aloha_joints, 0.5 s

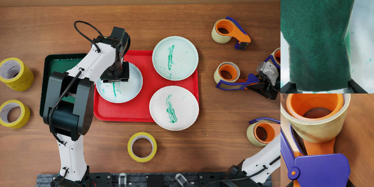R joints -37 129 86 -58 -44 -103, 363 -382 38, 32 63 -71, 88 -47 -2, 40. L joints -18 122 88 -56 0 -19, 378 138 43, -1 0 -100, 4 -100 0, 44. Camera 27 36 890, 33 1 -94, 0 -100 -2
[-0.309, 2.125, 1.528, -0.982, -0.001, -0.327, 0.48, -0.648, 2.249, 1.498, -1.010, -0.771, -1.806, 0.43]

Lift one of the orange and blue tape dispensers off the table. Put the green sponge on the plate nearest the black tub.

[-0.322, 2.140, 1.514, -0.965, -0.001, -0.338, 0.37, -0.648, 2.249, 1.498, -1.010, -0.771, -1.806, 0.00]
